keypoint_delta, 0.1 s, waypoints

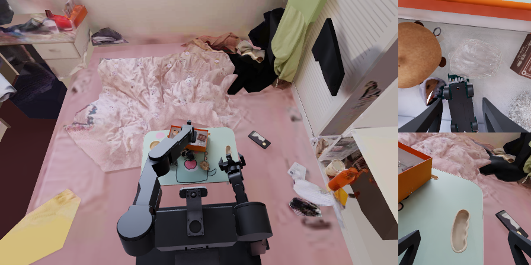R 174 1203 606, -8 34 94, 94 -29 18, 99. L -77 1272 751, -1 99 12, 100 2 -4, 42. Camera 1304, -1 84 54, 100 1 0

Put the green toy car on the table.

L501502499504501501495500502
